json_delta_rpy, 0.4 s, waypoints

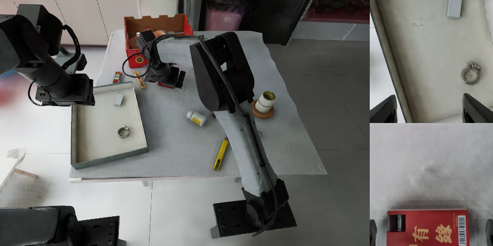R 515 -36 19, 46 -18 -87, -36 -93 0, 98. L 304 210 159, 32 -2 -95, -7 -100 0, 59. Camera -60 -1 556, 56 -12 -82, -13 -99 6

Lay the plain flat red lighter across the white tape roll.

{"right": {"position": {"x": -0.5, "y": 0.7, "z": -1.1}, "rotation": {"roll": 0.2, "pitch": 0.2, "yaw": 0.3}}, "left": {"position": {"x": 0.0, "y": 0.0, "z": 0.2}, "rotation": {"roll": 0.0, "pitch": 0.1, "yaw": -0.1}}}
